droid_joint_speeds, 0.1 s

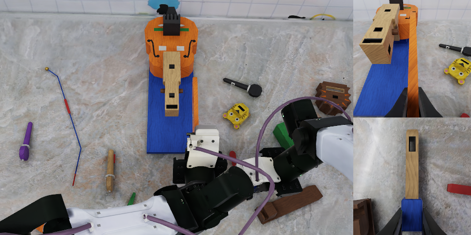R joints 10 101 58 -49 -27 -97, 262 -185 24, -12 43 -89, 96 27 0, 18. L joints -65 113 68 4 -59 -36, 330 -47 118, 94 3 -34, 2 -100 -1, 9. Camera 1 8 841, 47 -2 -88, 1 -100 2

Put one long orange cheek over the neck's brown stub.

[-0.03, 0.04, -0.02, 0.05, 0.00, -0.04, 1.00, 0.00, 0.00, 0.00, 0.00, 0.00, 0.00, 1.00]
